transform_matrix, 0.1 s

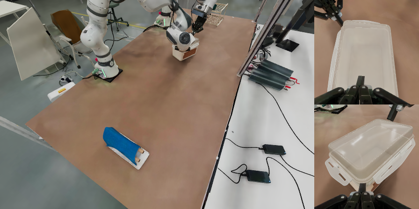R 471 -84 124, -24 70 -67, 94 33 0, 1. L 483 109 175, -23 -48 -85, -90 43 1, 0. Camera 824 -1098 773, -31 50 -81, 87 50 -3
right matrix: -0.226 0.943 -0.245 0.471 0.633 0.333 0.699 -0.084 0.740 0.003 -0.672 0.124; gripper: 0.001
left matrix: -0.357 -0.904 -0.233 0.483 -0.769 0.426 -0.476 0.109 0.530 0.010 -0.848 0.175; gripper: 0.000

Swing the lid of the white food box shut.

right matrix: -0.261 0.926 -0.273 0.490 0.639 0.378 0.670 -0.098 0.724 0.000 -0.690 0.126; gripper: 0.000
left matrix: -0.359 -0.905 -0.230 0.494 -0.772 0.426 -0.471 0.104 0.524 0.009 -0.852 0.153
